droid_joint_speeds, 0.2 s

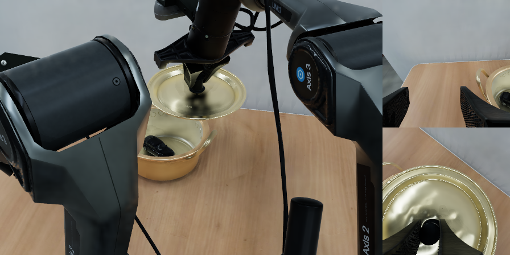R joints 30 112 -103 4 64 -7, 393 114 173, 29 25 -92, 63 -77 -1, 22. L joints 49 75 -24 65 -37 -33, 297 319 158, 90 20 -39, 15 -98 -16, 60. Camera -269 -5 590, 77 15 -62, 19 -98 0

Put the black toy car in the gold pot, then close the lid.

[0.31, 0.12, -0.18, -0.09, 0.03, 0.21, 1.00, 0.63, 0.41, -0.07, 0.28, -0.79, 0.41, 0.39]
